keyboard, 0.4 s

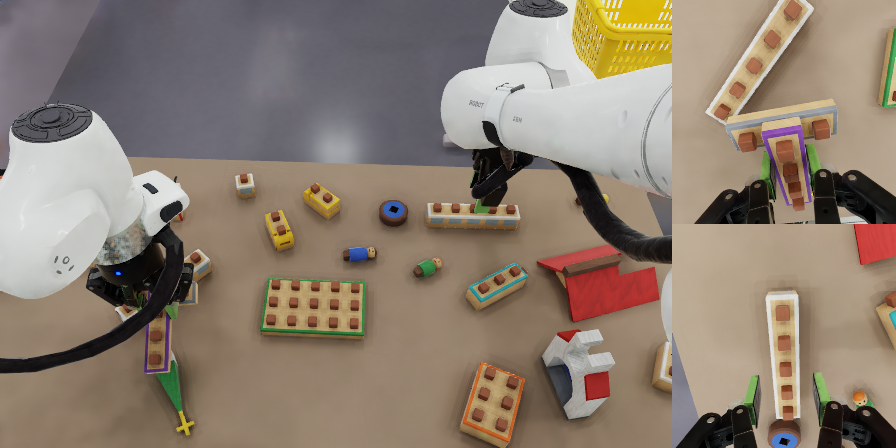R 245 704 626, 0 100 0, -4 0 -100, 52. L -251 682 391, 3 100 0, 100 -3 5, 31. Camera 778, 0 78 62, 100 0 0

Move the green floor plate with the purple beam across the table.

L> d21 w11 k1 q16 l3 x31
